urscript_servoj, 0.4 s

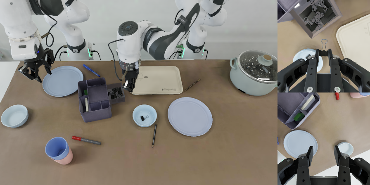R joints 14 -6 -11 -107 -4 101 -52, 529 -385 292, 1 -6 -100, 84 -53 4, 48. L joints -18 23 -34 -94 15 112 61, 478 -37 135, 0 2 -100, -91 41 1, 24. Camera 1041 -33 886, -58 3 -81, 3 100 2
servoj([0.2481, -0.1107, -0.1844, -1.8595, -0.0744, 1.7559, -0.9125]) # right
rq_move(114) # right
servoj([-0.3168, 0.3984, -0.6013, -1.6467, 0.2549, 1.9612, 1.0719]) # left
rq_move(184) # left

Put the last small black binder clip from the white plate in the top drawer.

rq_move(112) # right
servoj([-0.4325, 0.5561, -0.6157, -1.4902, 0.3294, 1.9419, 1.1133]) # left
rq_move(255) # left
